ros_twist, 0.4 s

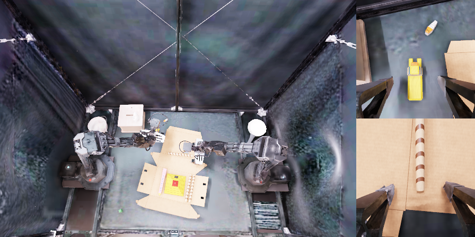R 108 -98 28, 3 42 -91, 100 -8 0, 68. L 249 134 39, 59 -13 -80, -24 -97 -2, 68. Camera -224 7 1250, 43 -1 -90, 1 -100 2

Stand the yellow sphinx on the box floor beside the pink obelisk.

right_twist: {linear: {x: 0.000, y: 0.000, z: 0.000}, angular: {x: 0.00, y: 0.00, z: 0.00}}
right_gripper: {position: 0.069}
left_twist: {linear: {x: 0.003, y: 0.000, z: 0.003}, angular: {x: 0.02, y: -0.02, z: -0.01}}
left_gripper: {position: 0.069}
